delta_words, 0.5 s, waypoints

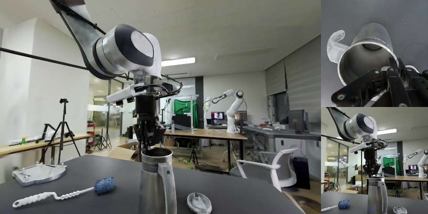R -35 109 332, 2 100 -3, -68 4 74, 7. Camera 344, 0 -8 100, 100 -1 0

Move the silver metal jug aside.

R down 14 near 5 tipaway 1 cw 1 close 7
